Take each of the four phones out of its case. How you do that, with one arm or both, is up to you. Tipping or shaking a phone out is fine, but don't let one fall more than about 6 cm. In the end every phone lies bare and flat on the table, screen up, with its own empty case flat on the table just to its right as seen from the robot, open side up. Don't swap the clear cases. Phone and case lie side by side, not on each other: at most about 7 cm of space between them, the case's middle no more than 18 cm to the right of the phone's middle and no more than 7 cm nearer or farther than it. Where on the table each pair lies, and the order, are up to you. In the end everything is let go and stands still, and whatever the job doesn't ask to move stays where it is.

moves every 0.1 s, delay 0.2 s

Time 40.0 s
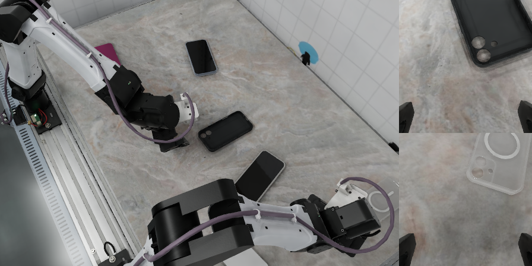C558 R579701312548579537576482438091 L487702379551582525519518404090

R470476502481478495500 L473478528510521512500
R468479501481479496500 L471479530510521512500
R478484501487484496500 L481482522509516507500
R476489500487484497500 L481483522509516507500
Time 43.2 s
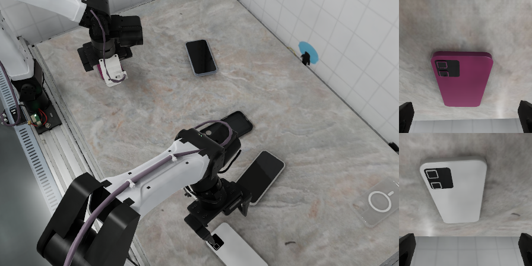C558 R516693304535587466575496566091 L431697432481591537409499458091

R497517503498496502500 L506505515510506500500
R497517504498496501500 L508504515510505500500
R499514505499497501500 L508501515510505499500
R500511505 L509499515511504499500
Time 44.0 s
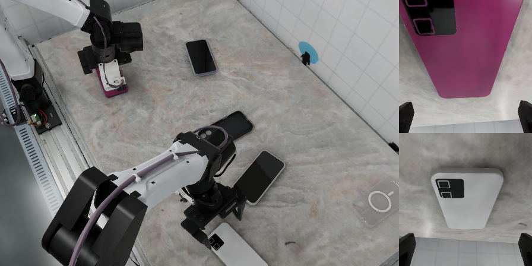C558 R514696303534586463573500568091 L430701432480590538408496461091

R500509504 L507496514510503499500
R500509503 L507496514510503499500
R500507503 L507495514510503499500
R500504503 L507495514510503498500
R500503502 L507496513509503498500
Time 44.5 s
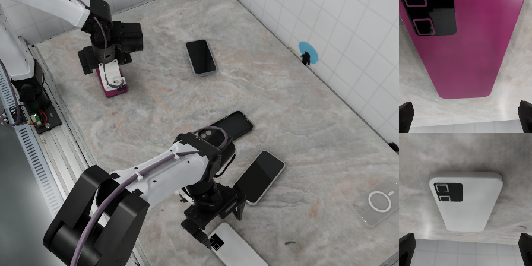C558 R515698304534586463573501568091 L430701433480590539408496461091

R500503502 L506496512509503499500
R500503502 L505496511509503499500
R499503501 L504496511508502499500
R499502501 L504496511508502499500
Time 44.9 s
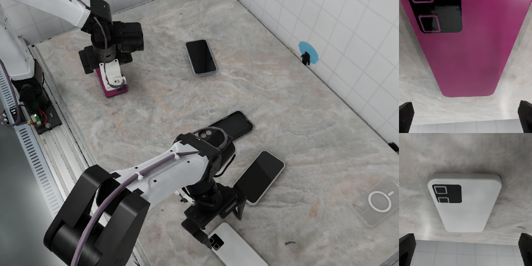C558 R515698304534587463573500568091 L431700433481590540408497462091

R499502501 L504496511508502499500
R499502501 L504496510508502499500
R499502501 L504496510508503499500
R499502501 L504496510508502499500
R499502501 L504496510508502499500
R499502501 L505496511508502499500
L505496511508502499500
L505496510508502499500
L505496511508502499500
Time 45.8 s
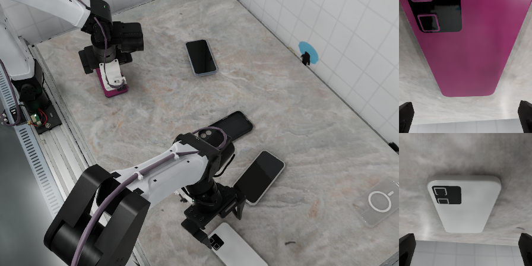C558 R515698304535587464572500569091 L430701433481590540408497462091

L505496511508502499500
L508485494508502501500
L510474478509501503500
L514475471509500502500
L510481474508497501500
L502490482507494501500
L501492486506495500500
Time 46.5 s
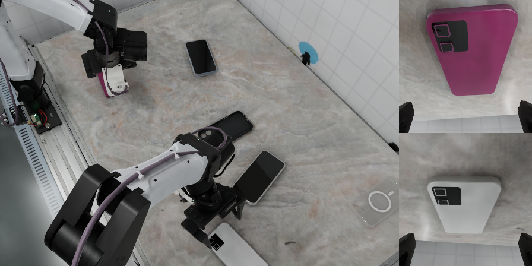C558 R515698304534586464572500569091 L436696424482589543406498465091

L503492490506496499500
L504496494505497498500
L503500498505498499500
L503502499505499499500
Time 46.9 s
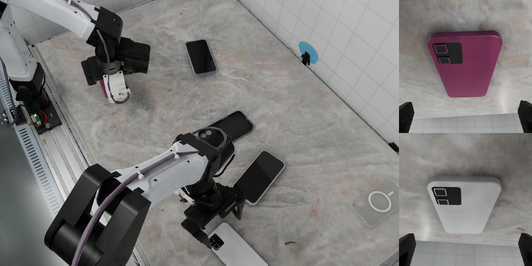C558 R515698304534586464572500569091 L436696420480588543408498461091

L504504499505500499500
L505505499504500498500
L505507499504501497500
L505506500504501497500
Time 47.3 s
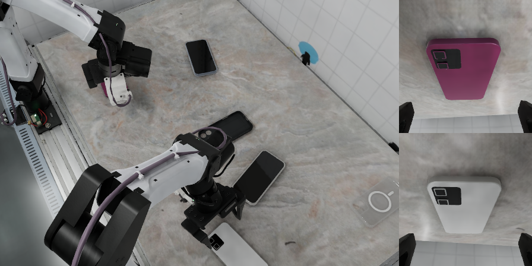C558 R515698304534586464572500569091 L436698419478587543409497459091

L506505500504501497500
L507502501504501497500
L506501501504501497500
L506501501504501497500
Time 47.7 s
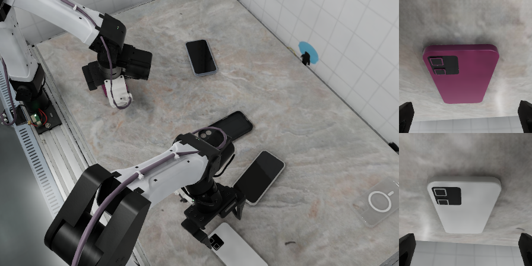C558 R515698304534587464572500569091 L435699419478587543409497459091

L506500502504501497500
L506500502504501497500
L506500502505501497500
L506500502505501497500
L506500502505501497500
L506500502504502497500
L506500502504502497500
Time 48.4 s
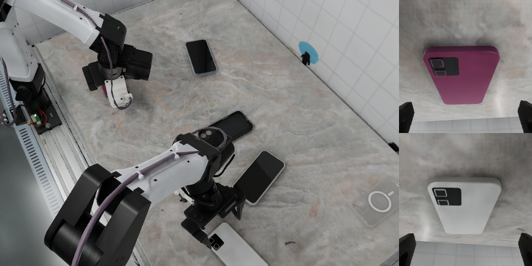C558 R514698304534587464572500569091 L435699418478588543409497458091

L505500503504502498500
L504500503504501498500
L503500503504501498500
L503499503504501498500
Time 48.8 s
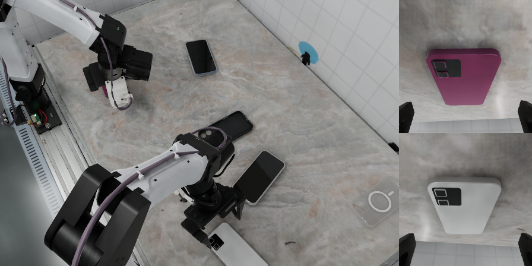C558 R514698304534587464572500569091 L436700418479588543409498459091

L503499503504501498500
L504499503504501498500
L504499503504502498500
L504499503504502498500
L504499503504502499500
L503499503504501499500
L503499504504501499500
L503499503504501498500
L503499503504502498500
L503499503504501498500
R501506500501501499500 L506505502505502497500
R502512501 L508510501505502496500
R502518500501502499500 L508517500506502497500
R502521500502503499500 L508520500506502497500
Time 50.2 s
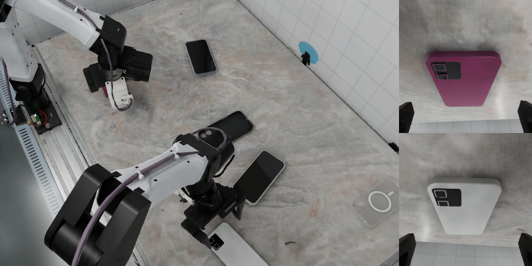C558 R514700304534587463572501569091 L436701417479588543409498459091

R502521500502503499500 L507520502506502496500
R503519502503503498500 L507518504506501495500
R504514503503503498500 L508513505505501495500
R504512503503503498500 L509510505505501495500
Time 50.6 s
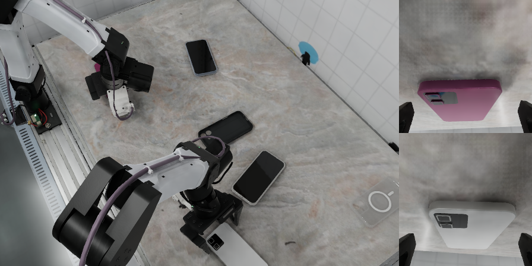C558 R513707303533587462572503569091 L436708416478587544409498460091

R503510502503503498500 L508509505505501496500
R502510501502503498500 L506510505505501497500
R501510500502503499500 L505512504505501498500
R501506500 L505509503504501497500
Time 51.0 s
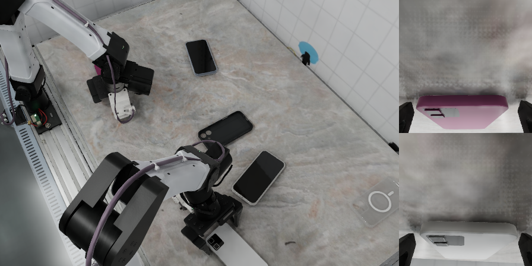C558 R514710304534586463573501569091 L436710416480587545409499459091

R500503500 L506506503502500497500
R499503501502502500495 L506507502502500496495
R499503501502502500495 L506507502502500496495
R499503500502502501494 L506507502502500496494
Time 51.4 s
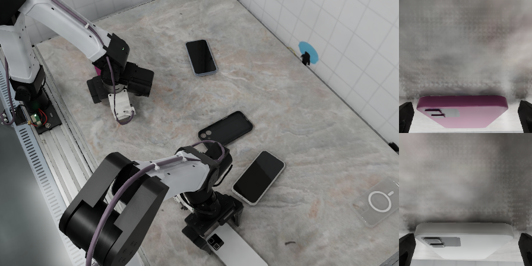C558 R515710304535586463573500569089 L436710416480587546408499461089

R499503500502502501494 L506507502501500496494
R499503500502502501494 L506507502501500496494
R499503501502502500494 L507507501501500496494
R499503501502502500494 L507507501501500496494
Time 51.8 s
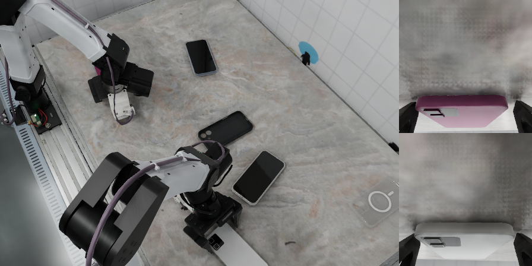C558 R515710304535586463573500569081 L436710417480586546408499461081

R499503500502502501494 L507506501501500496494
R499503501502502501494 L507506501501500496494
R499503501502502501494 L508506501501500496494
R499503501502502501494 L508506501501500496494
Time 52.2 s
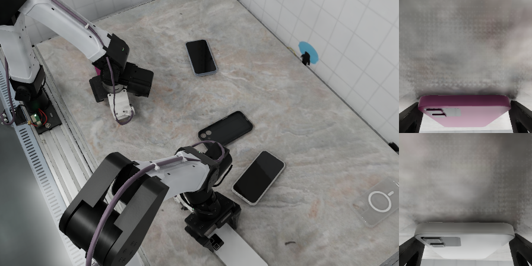C558 R515710304535586463573500569072 L436710417480586547408499461072

R499503501502503501494 L508506501501500496494
R499503501502503501495 L508506501501500496495
R500503501502502500495 L508506501501500496495
R499503501502502500507 L508506501501500496507
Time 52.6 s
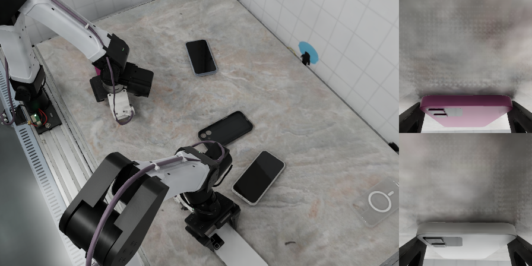C558 R515710304535586463573500569071 L436710417480586547408499461071

R499503501 L506506501501500497500
R499503501 L506506501501500497500
R500503500 L506506501501500497500
R500503500 L506506501501500497500
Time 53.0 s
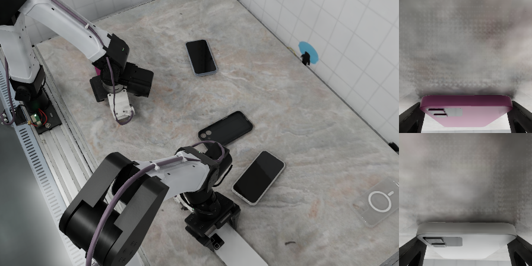C558 R515710304535586463573500569071 L436710417480586547408499461071

R499503501 L506506501501500497500
R499503501 L506506501501500497500
R499503501 L506506500501500497500
R499503501 L506506501501500497500
R499503501 L506506501501500497500
R499503501 L506506501501500497500
R499503501 L506506501501500497500
R499503501 L506506501501500497500
R496484499502503503500 L501486502500498499500
R493466496502505506500 L496465504500497501500
R500461504510507505500 L506462502498495493500
R511459512517508501500 L514459501497493485500
R522460517521508495500 L518460501497492480500
R526462521522507493500 L521462501496491478500
R532459525523507492500 L527461501496490476500
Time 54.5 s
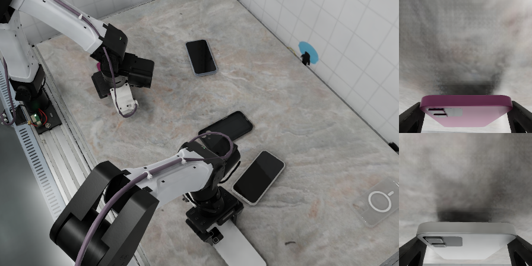C558 R515703307527593474579494561071 L440704416487590541411508455071

R538454529526508490500 L532459500495490473500
R543449532528508489500 L537455500495489471500
R545447532529508488500 L540453500495489470500
R547445533529508488500 L542451501495489469500
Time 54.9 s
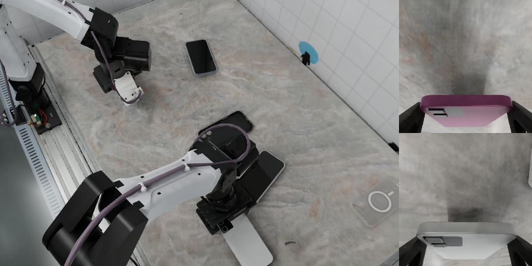C558 R522697312527596490584482551071 L446697415502594534418521446071

R549443534529508488500 L543450501495488468500
R551441535530509487500 L544448502495488467500
R553441535530509487500 L546446502495488466500
R552447534529509488500 L547446502495488466500
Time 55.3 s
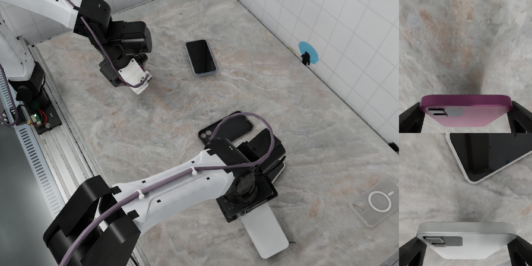C558 R531689318530595508587469538071 L454690415516594530428532438071

R551450533528508489500 L547446502495488466500
R544456528524507489500 L540450503496490470500
R545453528524507488500 L540448504497490469500
R548450529525507487500 L541445504497490467500
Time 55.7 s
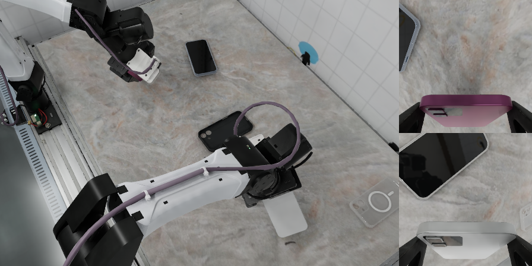C558 R544681326536589528589458520071 L465683414534590527444542429071

R547450527523506487500 L539446504497491469500
R550447527525507486500 L540443505497490468500
R551444528526507486500 L541442505496489466500
R547446525524507486500 L538443505497490468500
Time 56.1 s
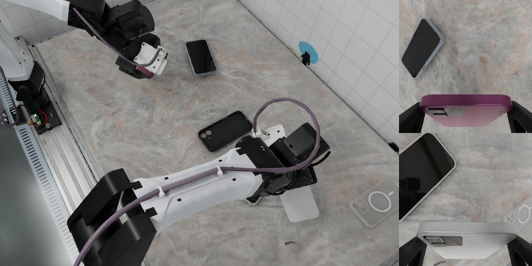C558 R552677331540583539589455507071 L471679414546585527457547423071

R550444527525507485500 L539441505497490466500
R551441528527508484500 L540439505496489465500
R545445523523506485500 L533444505498491470500
R538446518519504485500 L526449505499492474500
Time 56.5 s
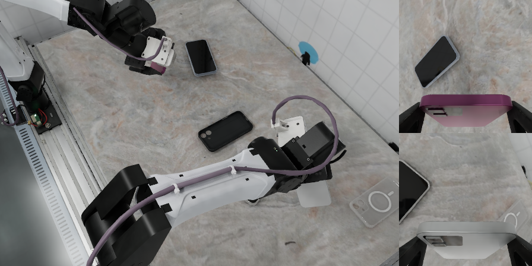C558 R561674337545575549588453492071 L479674414558577526471550418071

R541442519521505484500 L527448505498491472500
R549438523526507483500 L532445506497488468500
R545441521523506484500 L528449506498489471500
R536444515518505484500 L522453505499492475500
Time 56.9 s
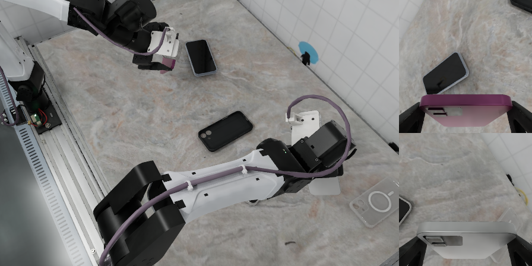C558 R568671341549567556586453480071 L485670414566570527483549414071

R539440517521506484500 L525453504498491473500
R547435521526507482500 L530451504496489469500
R544438518523506483500 L527453504497490472500
R546438517525508482500 L529452503496489469500
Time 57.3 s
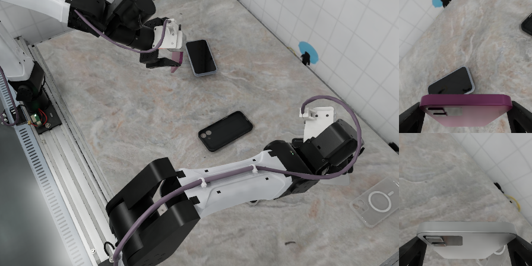C558 R575669345554559560584455469071 L489666414573562529495547412071

R536437512521506482500 L522456504498491474500
R542434514524508481500 L525455503496489470500
R535435511520506482500 L521456504497491474500
R541436512524508481500 L524454503495489470500
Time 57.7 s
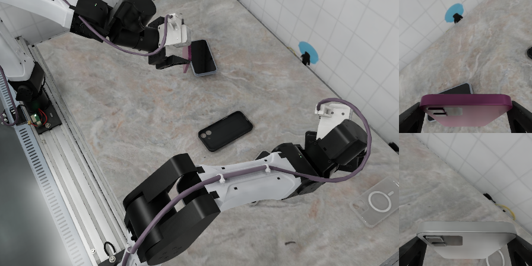C558 R582669349559550564581459458071 L494664414579553531506544410071

R544437512527510480500 L526452503494488467500
R539438510524509481500 L522454503495489470500
R539438509526511481500 L521455504494488468500
R531434506521509481500 L515454505496490471500
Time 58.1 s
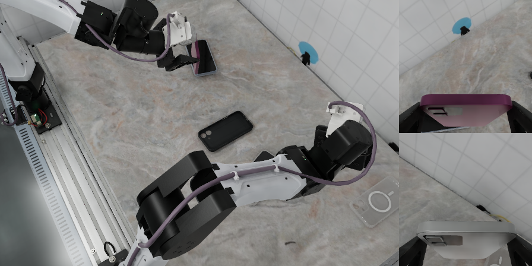C558 R589669352564540566577465447071 L500663414584543534518538409071

R527432504517507480500 L512454505497492475500
R529434505521509480500 L514454504495491472500
R534437508526511480500 L517456503493488467500
R538442510531513480500 L520461502491486463500
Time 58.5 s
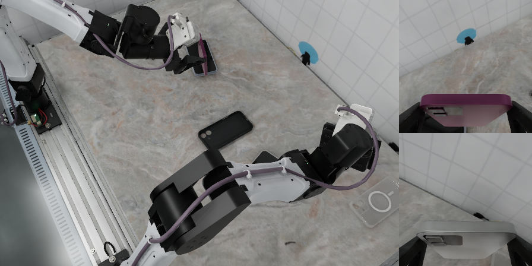C558 R593668354568531567574470439071 L503662414586535537527532409071

R537447508533513481500 L518466502489486461500
R532444509535513481500 L516463503488485459500
R527439511537512480500 L513460505487484456500
R523436511539512479500 L511460504486484455500
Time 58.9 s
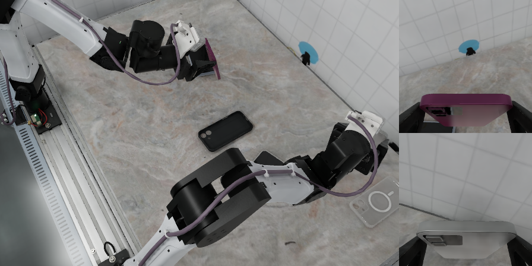C558 R602675355575519563566483427071 L509668413587523543539520410071

R509444503532509479500 L506468503486485457500
R496454495525506480500 L501474502487487460500
R491454491519504481500 L498469502489489465500
R484464486515503483500 L488471498491491471500
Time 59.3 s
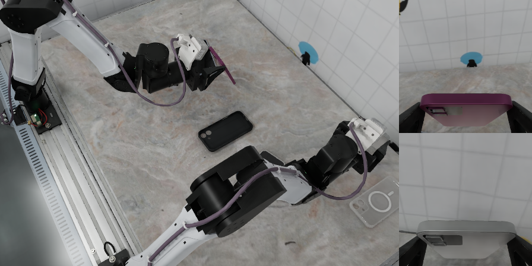C558 R605677359580504560560497420071 L513674413585507552552503414071

R480472484512503484500 L480476493493493476500
R480474484510503485500 L477480491494495480500
R481474485508503487500 L476492489495496485500
R483473485508503487500 L475497489495496488500
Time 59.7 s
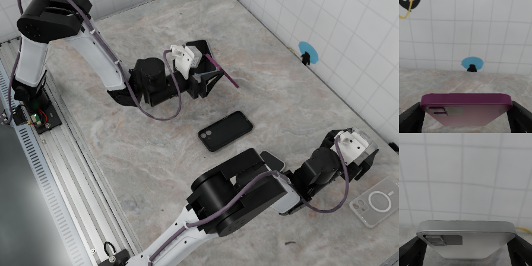C558 R599683355580501560560500420071 L510677411584500555555495416071

R485477486506503490500 L477495490495496488500
R490483488503503495500 L478499489496496492500
R494488490500503500500 L480506490497496496500
R497488492498503502500 L482510491497496499500
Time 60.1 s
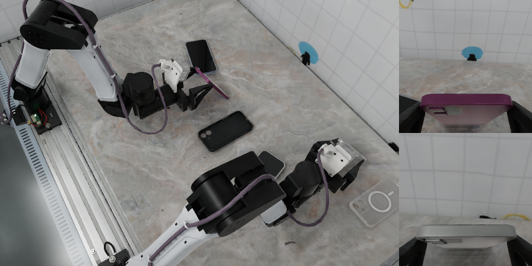C558 R592688351580499560560500420071 L503683406584501555555494416071

R497492492496503505500 L483518490496497506500
R495500491493503509500 L482523489495498512500
R496509490491503513500 L484528488493500517500
R498514491489504515500 L486526488492501518500
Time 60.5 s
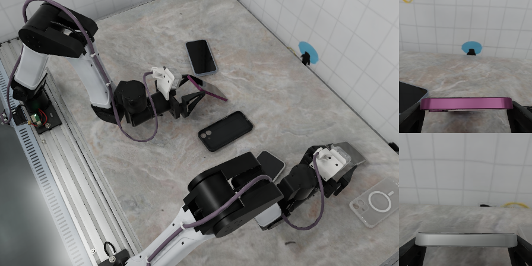C558 R588691350580507560560501420071 L498689402584506554554495416071

R500516492488504516500 L490520491489499517500
R499518492487504516500 L491520492488499517500
R502507492491504510500 L494513494490499512500
R505501493491504508500 L497510494491499511500
